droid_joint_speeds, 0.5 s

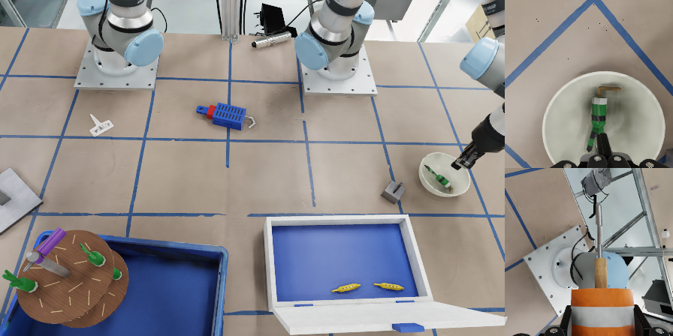R joints 48 -97 85 -38 -107 80, 220 -492 411, -67 20 -71, -63 36 69, 55. L joints -47 -100 -115 -56 89 -4, 453 603 101, 0 0 -100, 72 -69 0, 0. Camera 878 10 813, -50 6 -86, 2 100 6

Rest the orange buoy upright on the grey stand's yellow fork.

[0.27, 0.17, -0.12, 0.06, -0.16, -0.76, 0.84, 0.00, 0.00, 0.00, 0.00, 0.00, 0.00, 1.00]
